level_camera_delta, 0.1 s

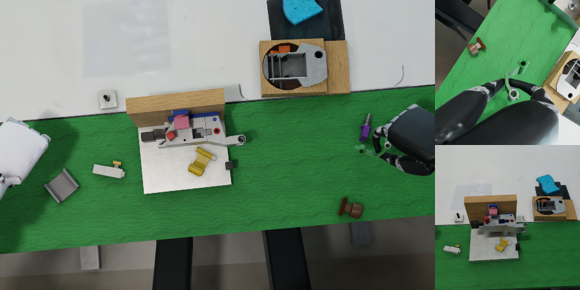R 278 1056 125, -35 93 -8, -61 -16 78, 3, tips 7 102 169, 9 127 182, -6 94 121, -25 98 124, -43 98 120. L -320 1093 126, -6 100 2, 54 1 84, 12, tips 4 120 162, 5 158 166, 14 113 108, 34 116 106, 51 119 104. Camera 1218, 0 99 13, 100 0 0

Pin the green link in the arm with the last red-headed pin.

R498501501500499501497t500500500i500500500l500500500 L498501500500499500488t500500500
